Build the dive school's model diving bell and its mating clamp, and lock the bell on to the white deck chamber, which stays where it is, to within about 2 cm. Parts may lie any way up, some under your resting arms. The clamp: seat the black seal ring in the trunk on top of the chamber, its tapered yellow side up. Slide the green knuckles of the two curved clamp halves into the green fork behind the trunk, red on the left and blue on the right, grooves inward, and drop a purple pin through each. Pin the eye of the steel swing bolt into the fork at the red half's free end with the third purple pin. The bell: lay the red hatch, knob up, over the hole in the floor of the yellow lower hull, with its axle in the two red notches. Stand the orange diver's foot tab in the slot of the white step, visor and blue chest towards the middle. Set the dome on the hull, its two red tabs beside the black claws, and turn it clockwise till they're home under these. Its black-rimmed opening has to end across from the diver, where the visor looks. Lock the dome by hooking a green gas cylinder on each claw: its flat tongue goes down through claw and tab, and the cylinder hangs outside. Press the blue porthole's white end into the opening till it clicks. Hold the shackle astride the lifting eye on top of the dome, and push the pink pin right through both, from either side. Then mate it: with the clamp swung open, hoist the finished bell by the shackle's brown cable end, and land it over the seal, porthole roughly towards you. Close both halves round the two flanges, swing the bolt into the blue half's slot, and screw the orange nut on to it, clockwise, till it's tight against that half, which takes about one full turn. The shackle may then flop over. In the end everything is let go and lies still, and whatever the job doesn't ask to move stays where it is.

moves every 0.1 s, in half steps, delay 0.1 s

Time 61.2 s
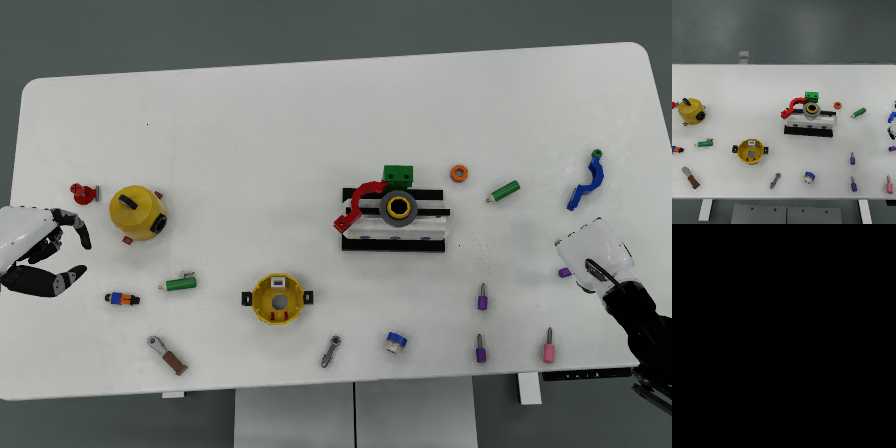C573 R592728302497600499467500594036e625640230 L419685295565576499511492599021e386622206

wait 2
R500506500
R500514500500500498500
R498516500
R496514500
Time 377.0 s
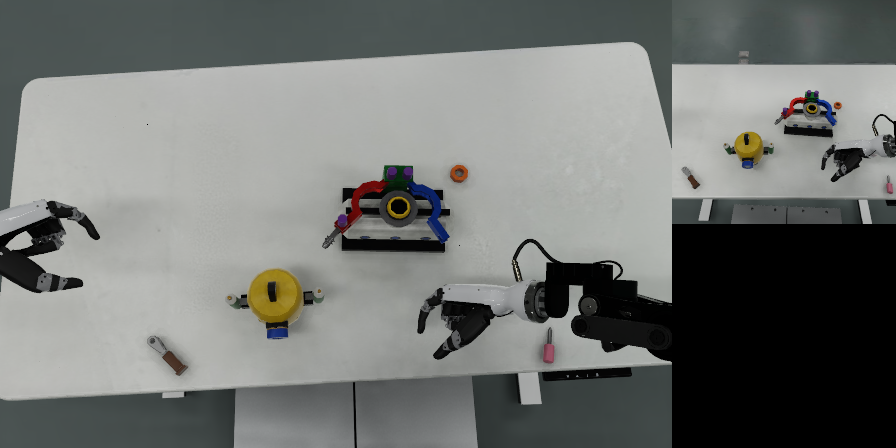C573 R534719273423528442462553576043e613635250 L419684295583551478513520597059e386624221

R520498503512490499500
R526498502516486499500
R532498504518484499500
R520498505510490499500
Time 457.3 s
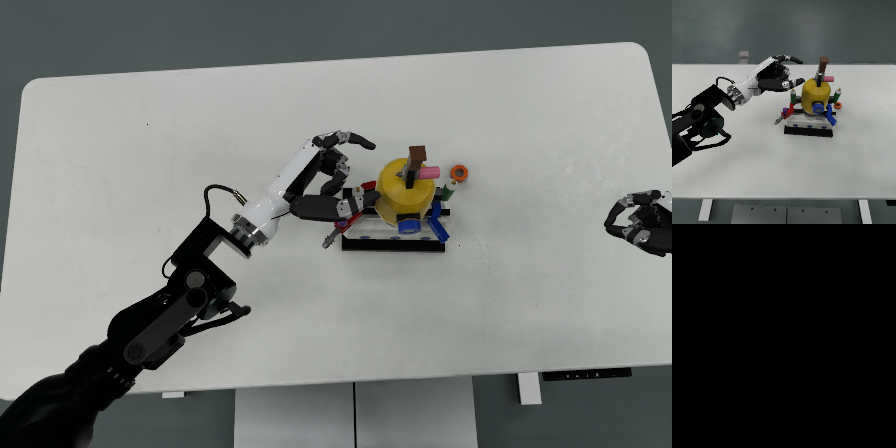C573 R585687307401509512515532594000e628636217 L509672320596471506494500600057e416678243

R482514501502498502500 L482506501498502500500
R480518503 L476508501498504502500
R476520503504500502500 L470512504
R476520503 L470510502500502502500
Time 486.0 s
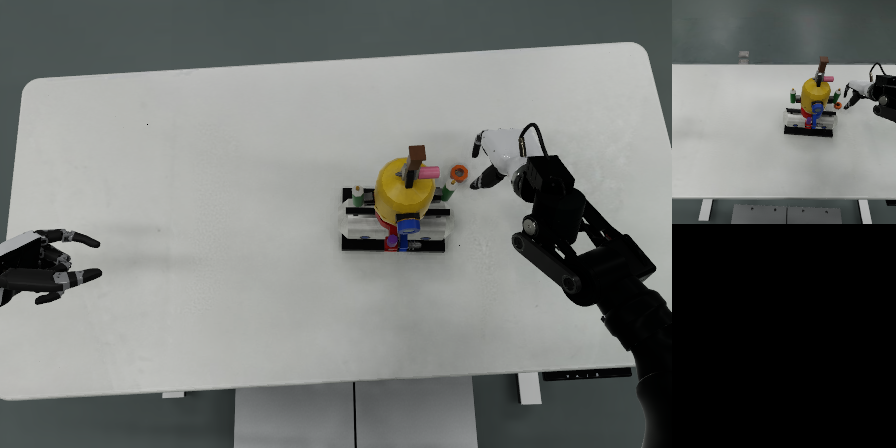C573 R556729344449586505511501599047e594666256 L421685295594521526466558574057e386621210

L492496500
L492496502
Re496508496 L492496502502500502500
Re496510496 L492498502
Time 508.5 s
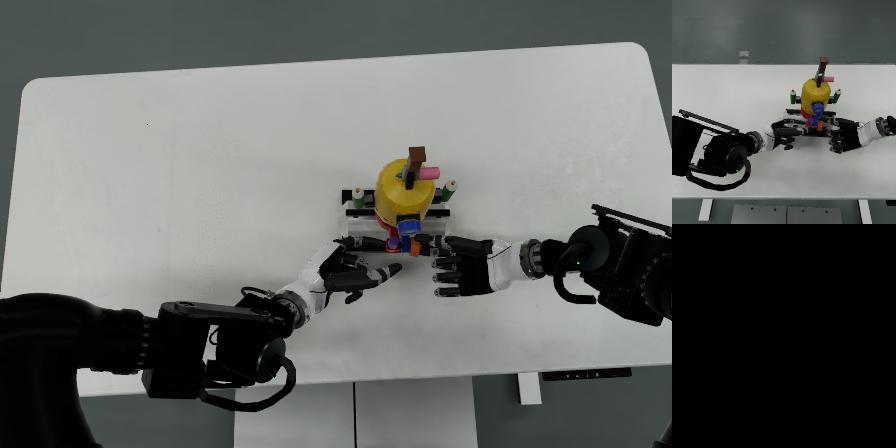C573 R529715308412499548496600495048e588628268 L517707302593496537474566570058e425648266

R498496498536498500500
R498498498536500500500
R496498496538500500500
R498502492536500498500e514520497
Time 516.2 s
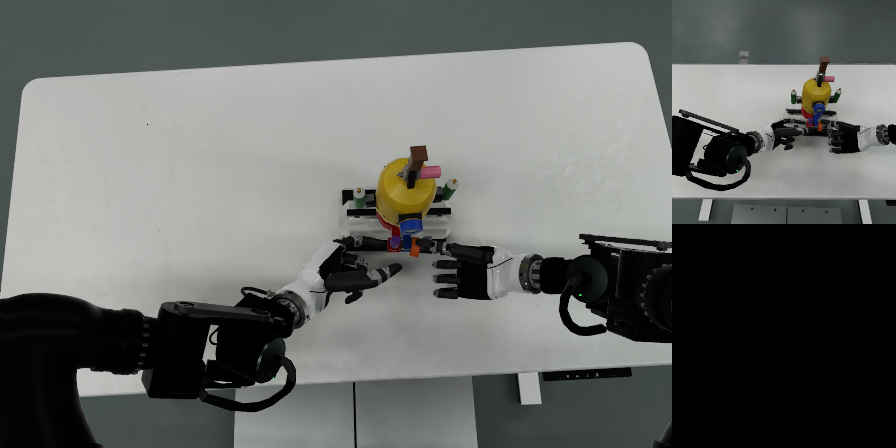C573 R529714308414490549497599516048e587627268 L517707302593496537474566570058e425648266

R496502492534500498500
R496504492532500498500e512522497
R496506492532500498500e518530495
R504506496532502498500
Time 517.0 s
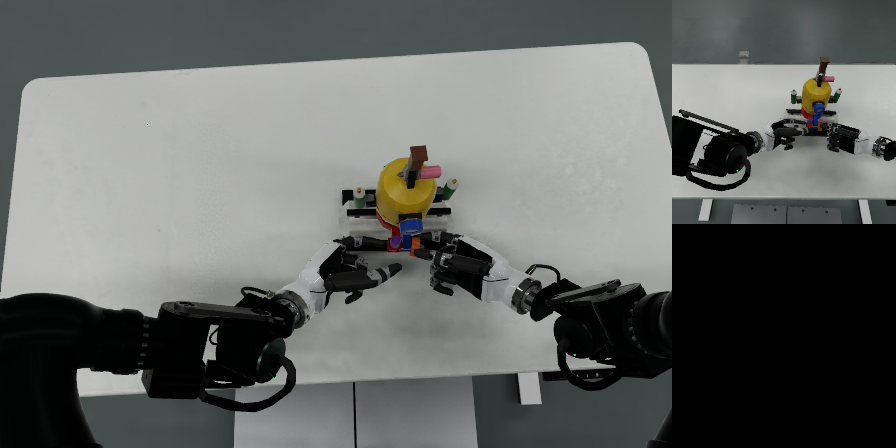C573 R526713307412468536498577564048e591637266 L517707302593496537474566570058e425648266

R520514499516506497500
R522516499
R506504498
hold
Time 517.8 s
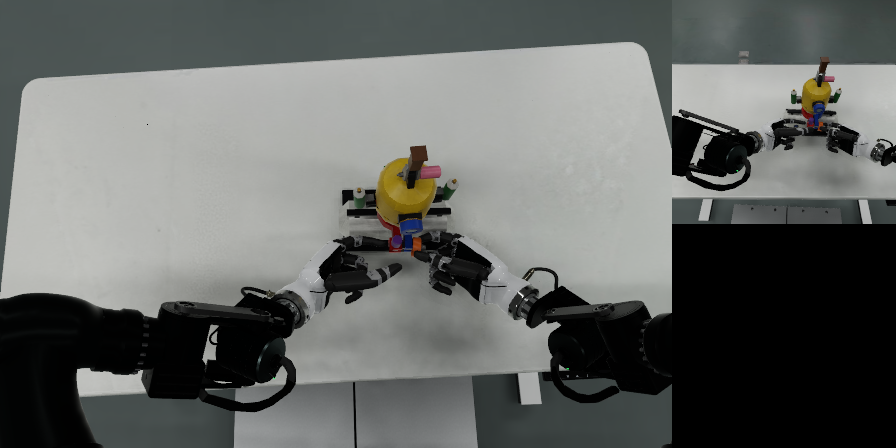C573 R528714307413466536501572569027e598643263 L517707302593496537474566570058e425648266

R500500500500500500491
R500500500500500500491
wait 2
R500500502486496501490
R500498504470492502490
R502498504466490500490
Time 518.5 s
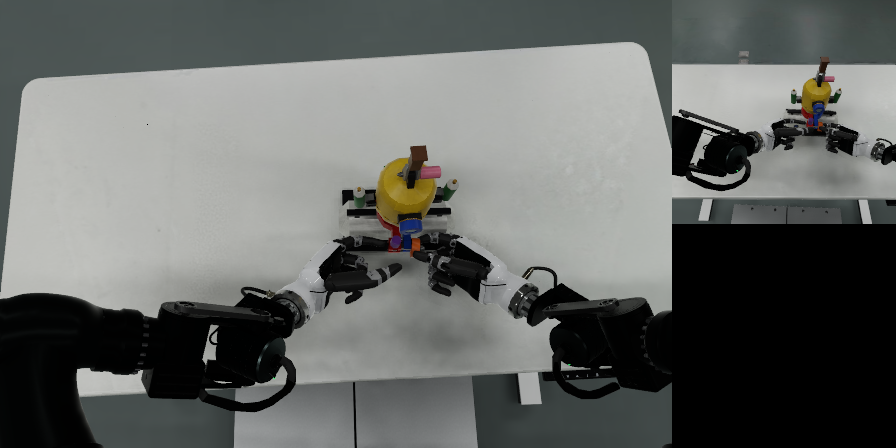C573 R528714307412469537498579561027e598641263 L517707302593496537474566570058e425648266

R502498504466490498490e514476493
R502500506466490498490e512482493
R508502506466492498490
R506500506466492498490
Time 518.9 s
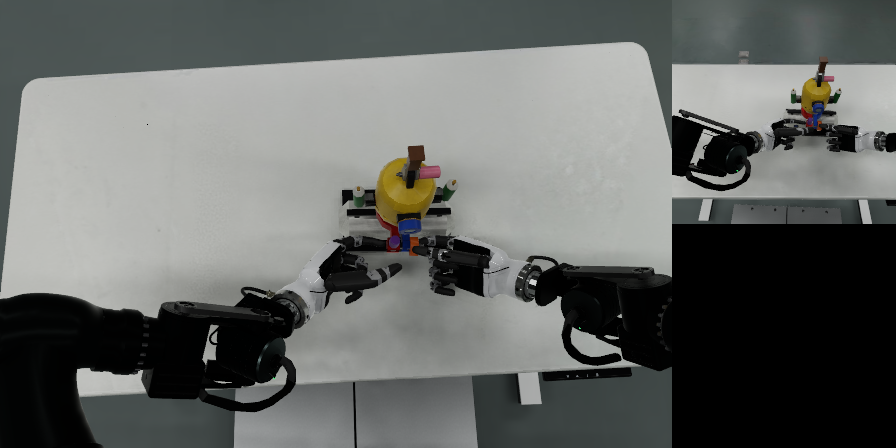C573 R528714307410479537494592538027e599636263 L517707302593496537474566570059e425648266

R504500504466492496490
R502500504466494496490
R500500504466498496490
R500500504466500498490
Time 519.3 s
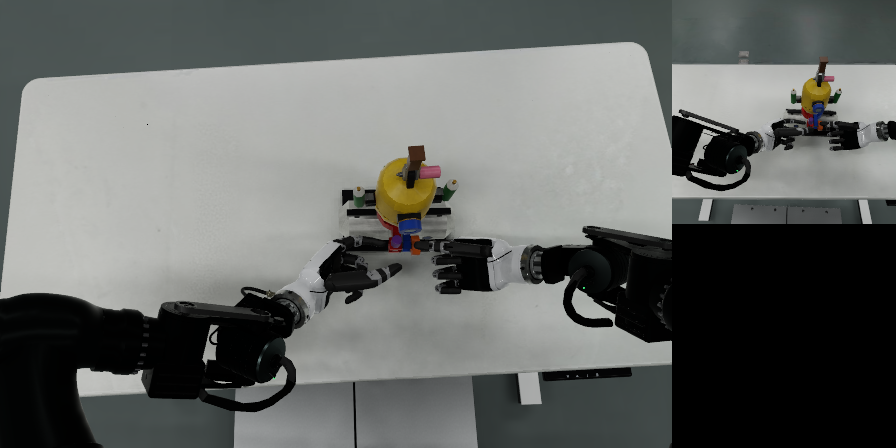C573 R528714308408489538494599515027e597634264 L517707302593496537474566570059e425648266

R500500504466500498490
R500502502466500496490
R500502502466500496490
R498502500472504496490
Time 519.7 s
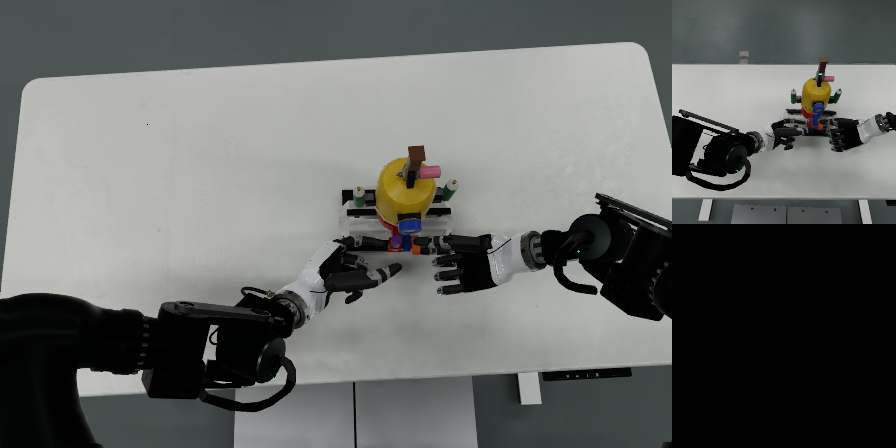C573 R528714308408500539496599489028e593634266 L517707302593496537474566570059e425648266

R498502500486504497490
Re449474521
Re459482516
R496500500502496496490
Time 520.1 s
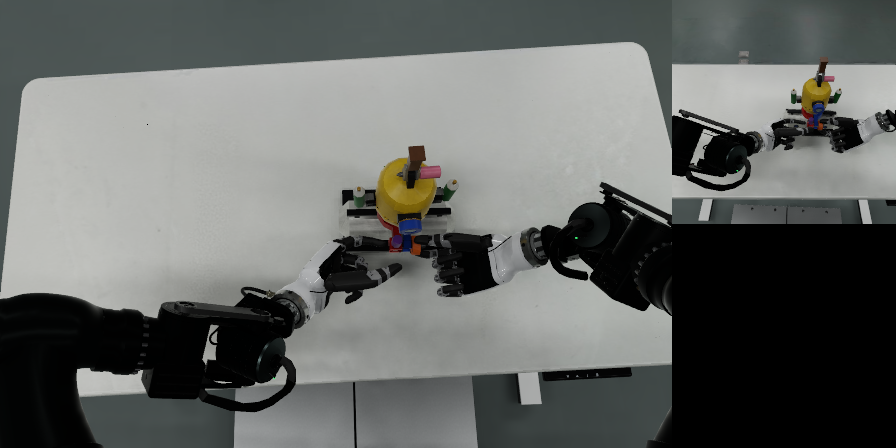C573 R528714308409505541497598480028e587632268 L517707302593496537474566570059e425648266

hold
hold
hold
hold
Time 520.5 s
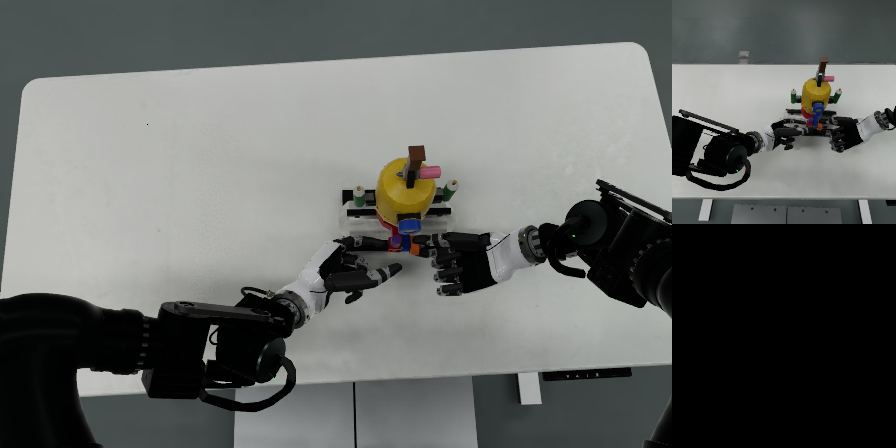C573 R528714308409506541497598480028e586631269 L517707302593496537474566570059e425648266

hold
hold
hold
hold
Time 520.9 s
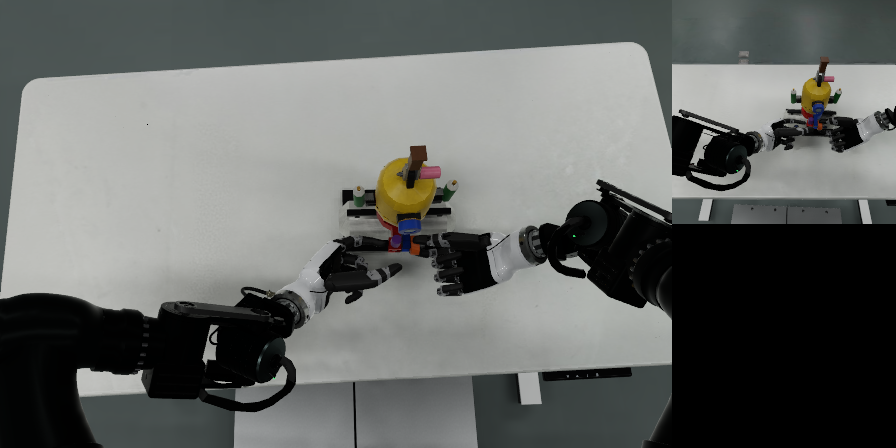C573 R528714308409506541497598481028e586631269 L517707302593496537474566570059e425648266

R500500500500500500531
R500500500500500500531
R500500500500500500518
hold
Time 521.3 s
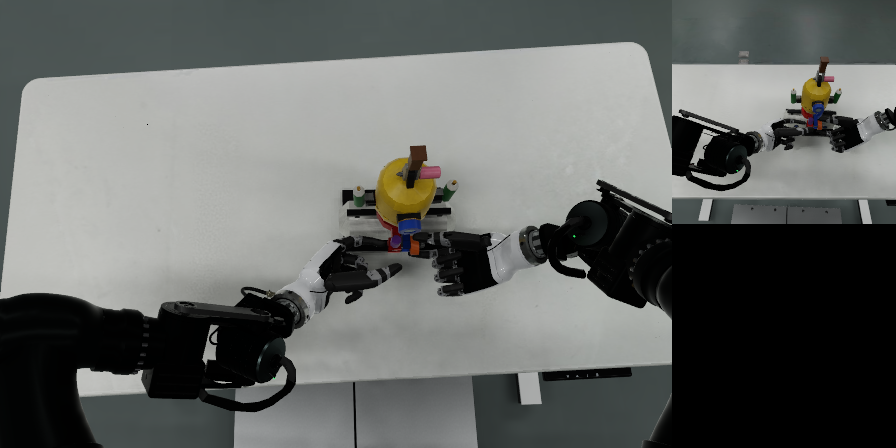C573 R528715308409506541497598480047e586631269 L517707302593496537474566570059e425648266

hold
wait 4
R502500500504506500500
R504500500510512501500
R506498498522508501500
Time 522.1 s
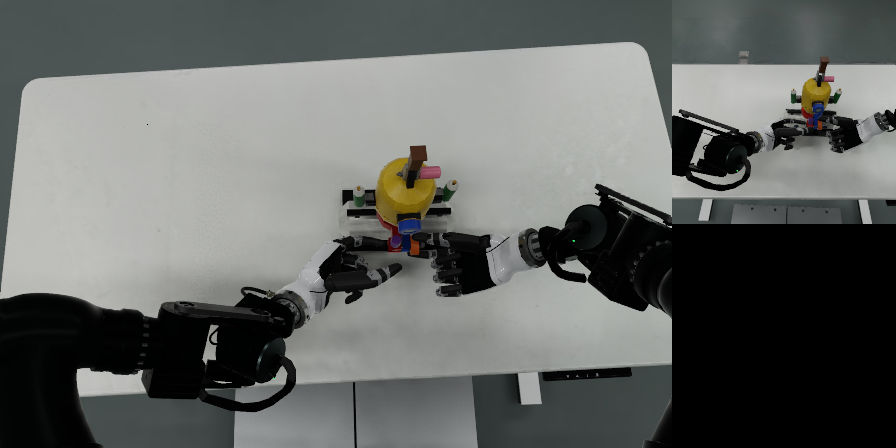C573 R528715308410505544497598483048e586630269 L517707302593496537474566570059e425648266

R502494500532502502500
R500494500534500500500
R498496500534500500500
R498496500536500502500
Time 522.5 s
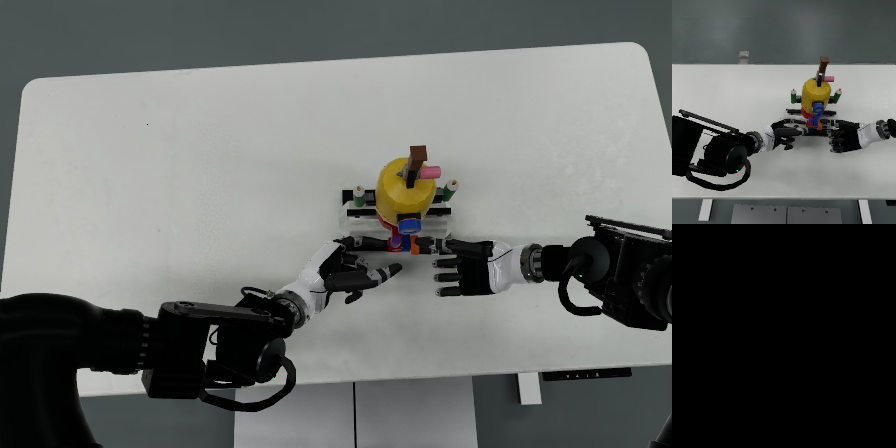C573 R529715308411495545497600506048e587628268 L517707302593496537474566570059e425648266

R498496498534500502500
R500500496532500500500
R500502496534500500500
R500504496534500500500e516526495
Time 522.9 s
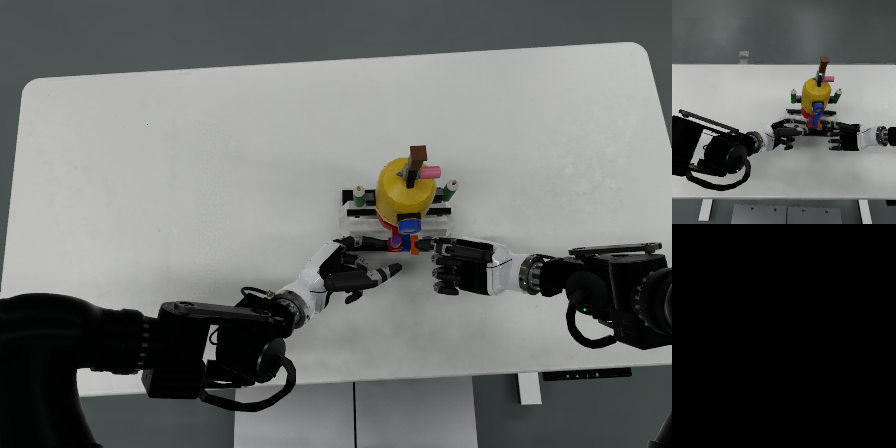C573 R529714308411481541496593535048e587630268 L517707302593496537474566570059e425648266

R500506496532500500500e525530491
R508504498532502500500
R508506498534502500500
R502506496534502500500
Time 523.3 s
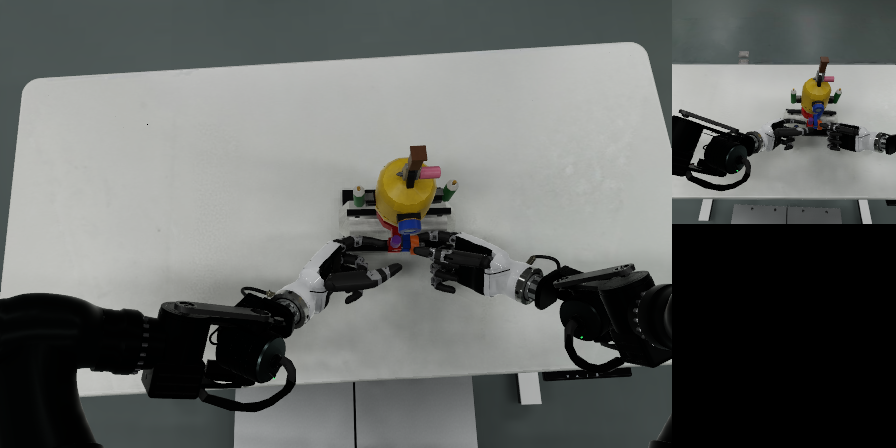C573 R529713308410471534496581558048e591636267 L517707302593496537474566570059e425648266

R500506496532502500500e544550475
R502506498518502499500e541536476
R524514501502506498500
R508502500
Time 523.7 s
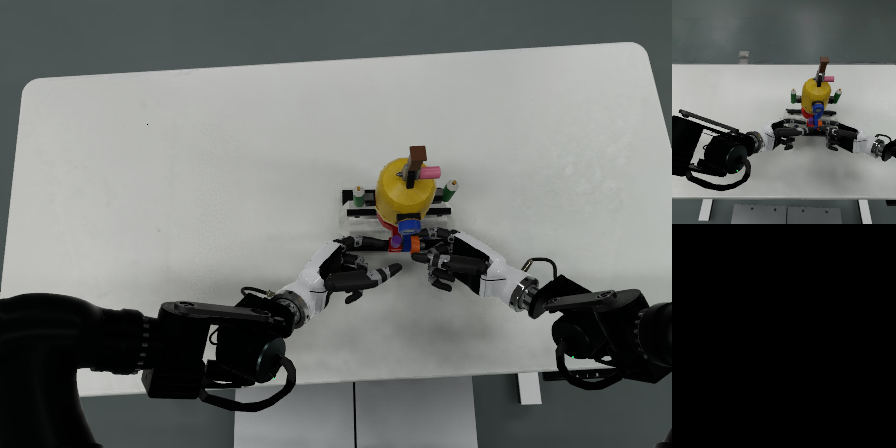C573 R528714307411467530496572569048e595642264 L517707302593496537474566570059e425648266

R504500502
R504500502
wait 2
R502500502500500500464
R502500502500500500464
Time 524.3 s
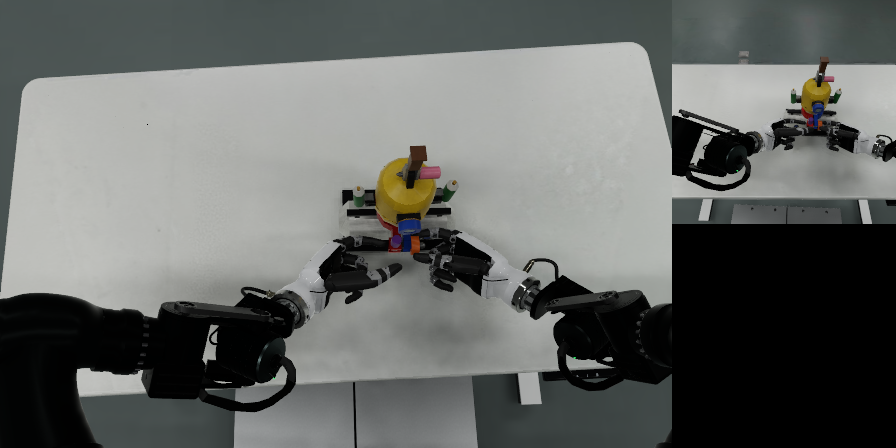C573 R528714307411467530496572569041e595642264 L517707302593496537474566570059e425648266

R500500500500500500483
R498502498500500500490
R500502498500500500490
R498500498500500500490
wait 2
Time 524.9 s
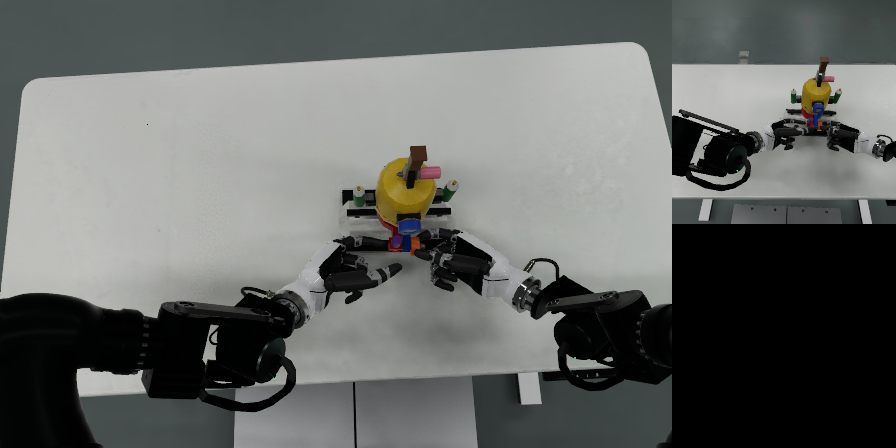C573 R529714307411467530497572569028e595642264 L517707302593496537474566570059e425648266

R500500502486498499490
R500500504470496500490
R500500504466494498490
R502500504466494496490e514476493
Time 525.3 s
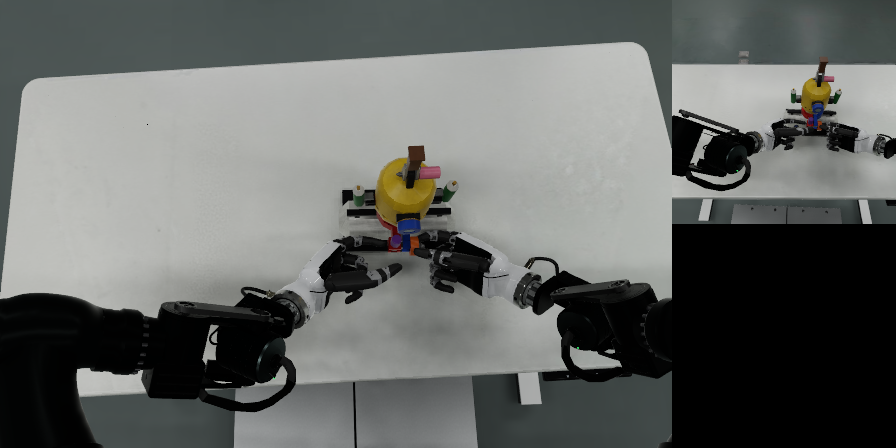C573 R528714308410471534495583556028e596638264 L517707302593496537474566570059e425648266

R502500504466494496490e514480493
R506502502464496498490
R504500504464496498490
R502500504466494496490
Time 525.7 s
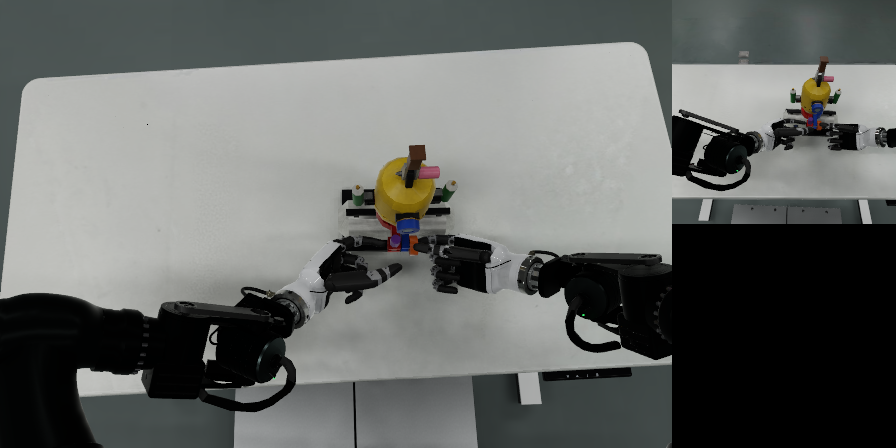C573 R528714308409482537494595531028e596634264 L517707302593496537474566570059e425648266

R502500504468496496490
R502502504466498496490
R502502502466500496490
R502502502466500496490
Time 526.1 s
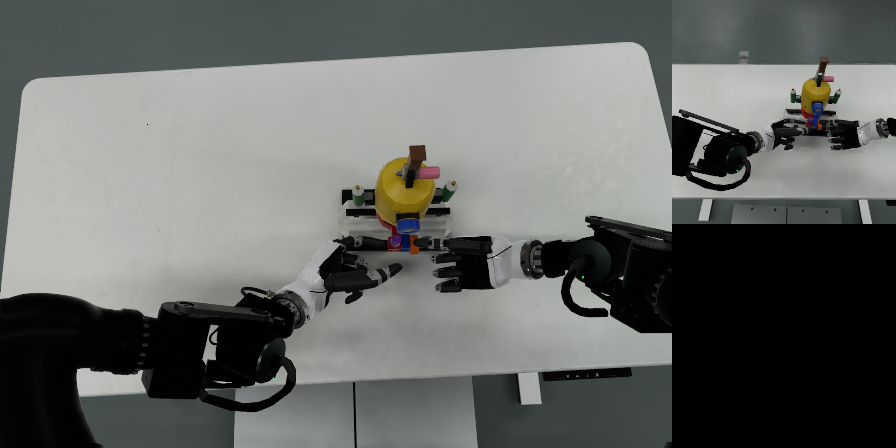C573 R528714308408492538495599509028e594633265 L517707302593496537474566570059e425648266

R502502502466500496490
R502502502466500496490
R500504498470504494490
R500504498486504495490
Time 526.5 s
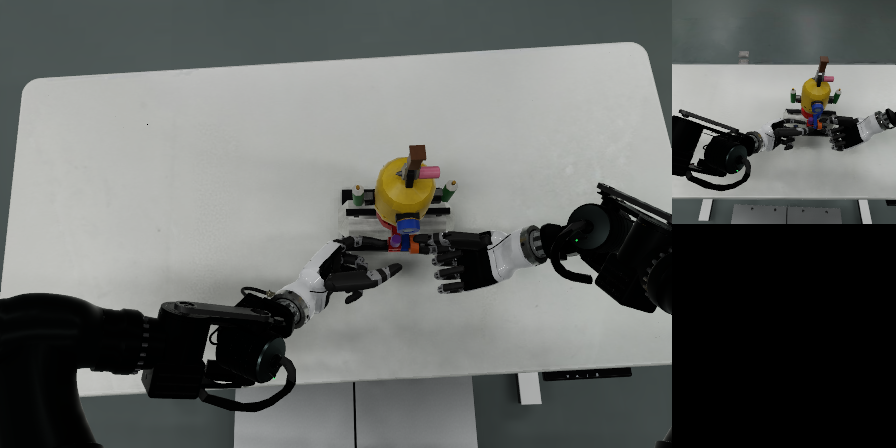C573 R528714308408503540496599484028e591633267 L517707302593496537474566570059e425648266

Re457482515
Re465488512
R496502500
hold
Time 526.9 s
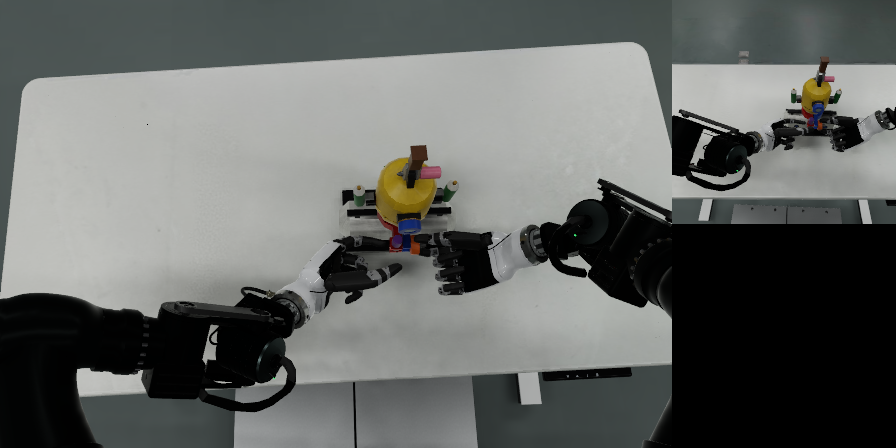C573 R528714308409506541498598481028e586631269 L517707302593496537474566570059e425648266

hold
hold
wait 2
R498502500500500500530
R498502500500500500530
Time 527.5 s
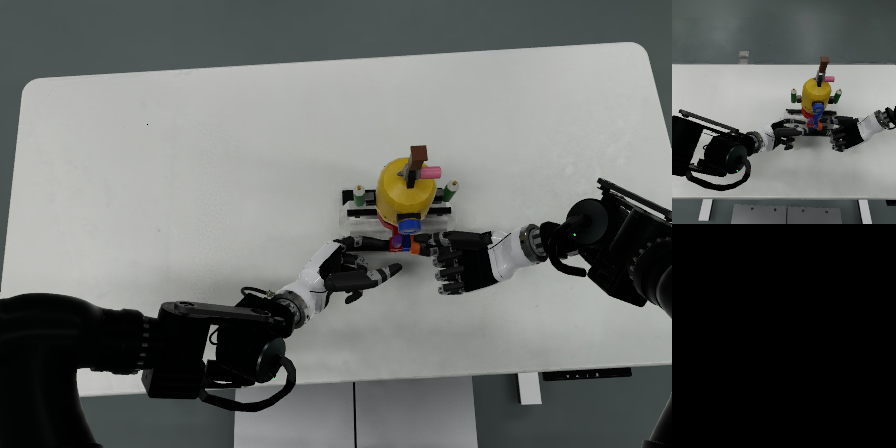C573 R528714308409506541498598481033e585631269 L517707302593496537474566570059e425648266

R498502498498500500518
hold
hold
hold
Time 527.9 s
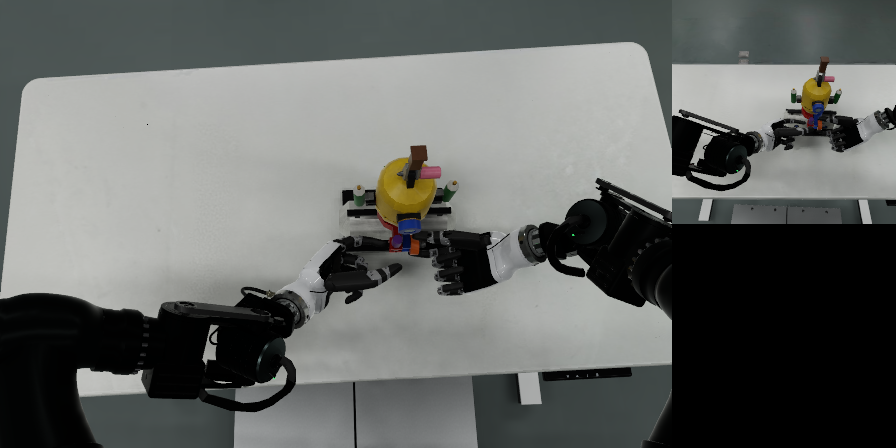C573 R528715308409507541498598480048e585631269 L517707302593496537474566570059e425648266

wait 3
R500498500504506502500
R500500498510512503500
R502498496522508501500
R502496498532502502500
R500494500534500502500
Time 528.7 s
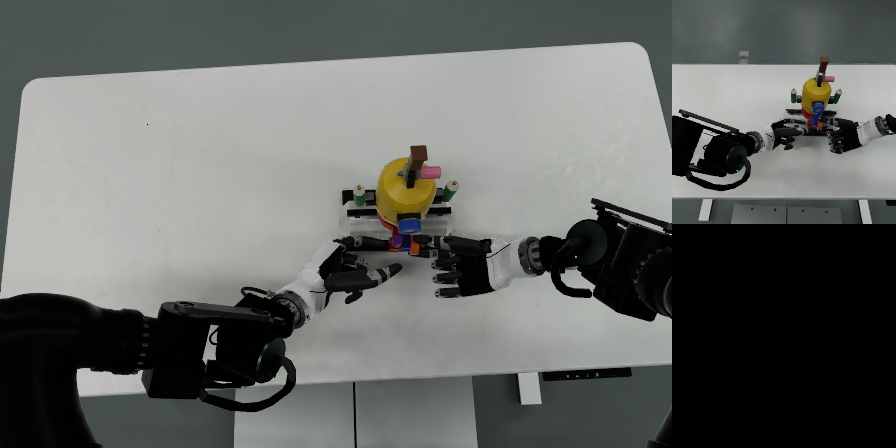C573 R528715308411501546497600492048e586629268 L517707302593496537474566570059e425648266

R498496500534500500500
R498494500536498500500
R496496498534498502500
R496498496534500502500
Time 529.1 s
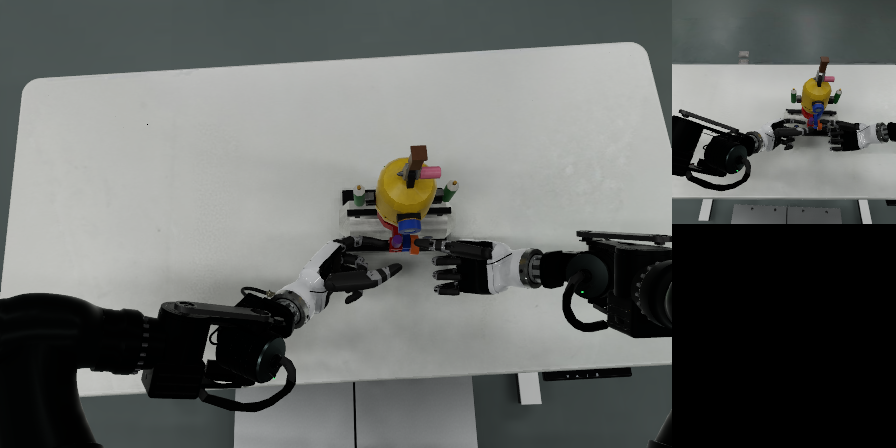C573 R528714308411487543496597522048e587629268 L517707302593496537474566570059e425648266

R498502494534500500500e514520497
R500502496532500500500e518524495
R506504498532502502500
R504504496534502502500
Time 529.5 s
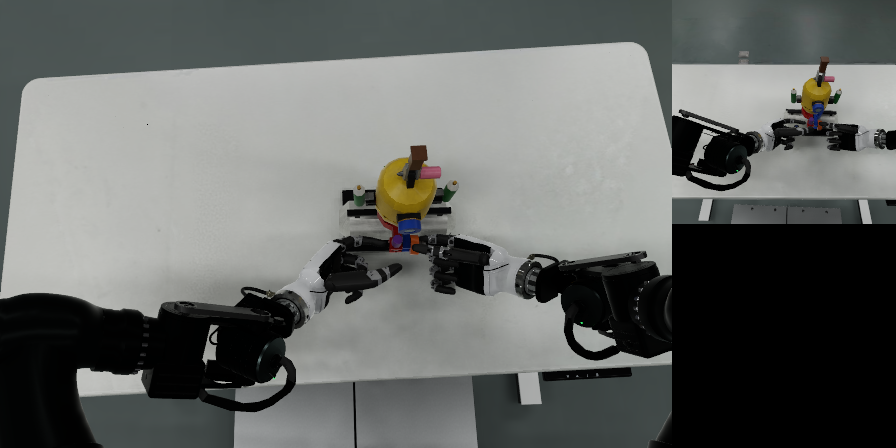C573 R528714308410476538496588546048e589633268 L517707302593496537474566570059e425648266

R500504496534502500500
R498504494532500500500e531542484
R498504496532500500500e546550475
R518510501532506500500
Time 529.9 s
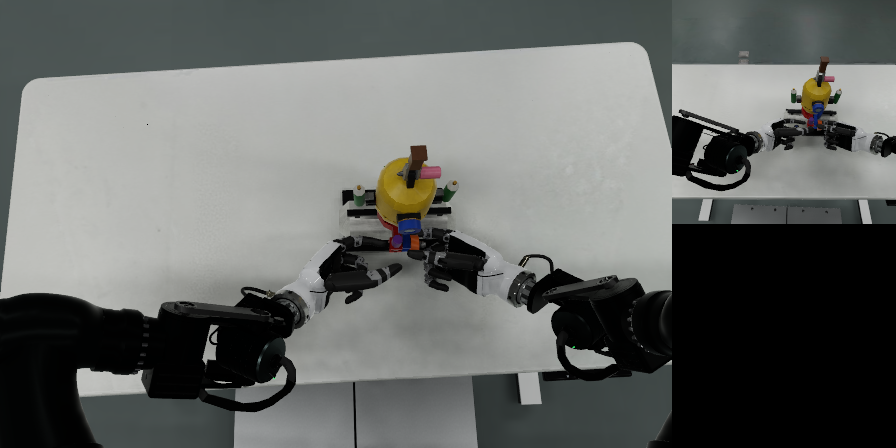C573 R526713308410467529495573568048e593640265 L517707302593496537474566570059e425648266

R514510499532504500500
R514510497518504499500
R514508499e519518483
R506504500
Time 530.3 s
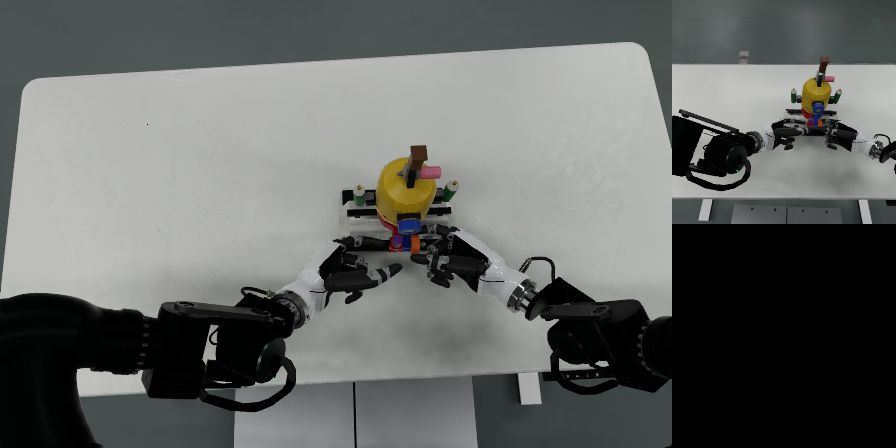C573 R527714308411463525496563578048e600648260 L517707302593496537474566570059e425648266

R504504498
R504502498
hold
hold
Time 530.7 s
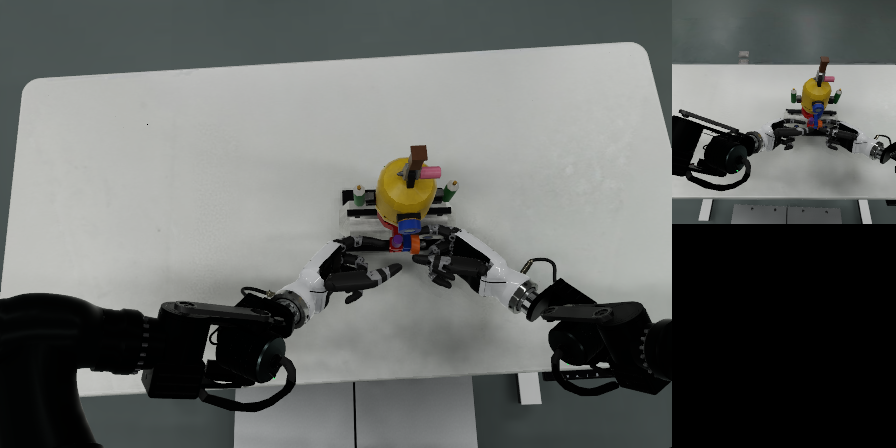C573 R528714307411463526497563578048e600649260 L517707302593496537474566570059e425648266

R500498500500500500463
R500498500500500500463
R500500500500500500483
R500500502500500500491
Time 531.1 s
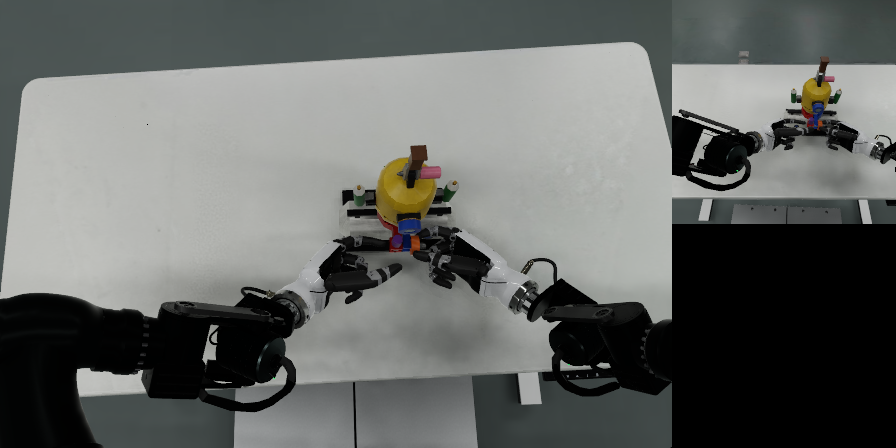C573 R528714307411463526497563578027e601648260 L517707302593496537474566570059e425648266

R500500502500500500491
R498500500500500500491
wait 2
R500498500486498501490
R500498502470496500490
R500496502466494500490
R500496502466494500490e517478491
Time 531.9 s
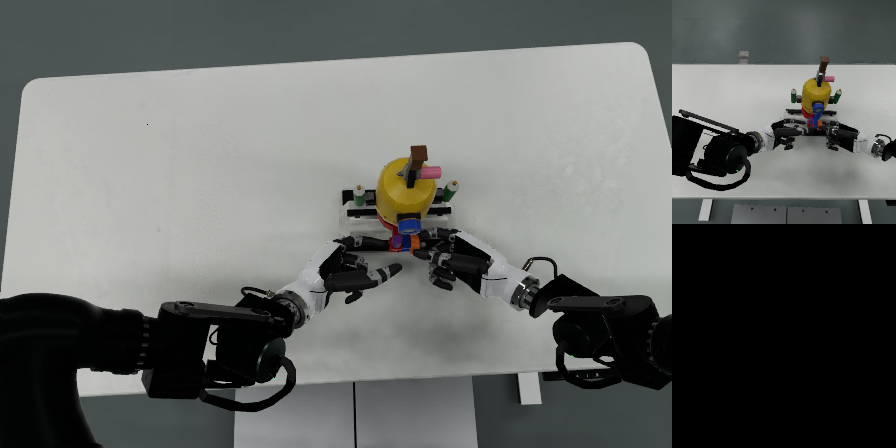C573 R528714308410468530495576565027e601645260 L517707302593496537474566570059e425648266

R500496502466494498490e517480491
R504500500466496498490
R504498504466496498490
R504498504466494498490
